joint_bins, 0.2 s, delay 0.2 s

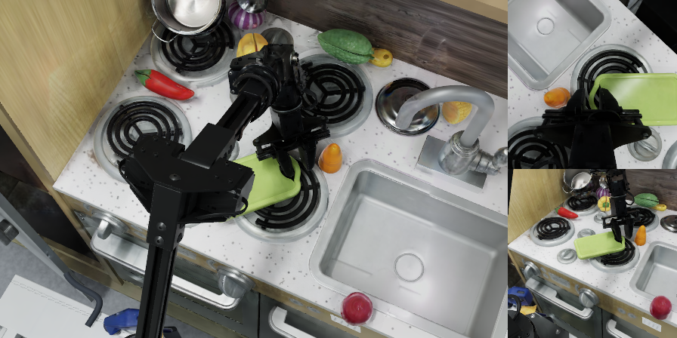R joints 5 36 -5 -17 80 -35, 355 -12 42, -30 -34 -89, -74 68 -1, 19. Camera -5 -132 850, 37 19 -91, 45 -89 0

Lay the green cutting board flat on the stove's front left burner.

129 130 125 127 131 128 0
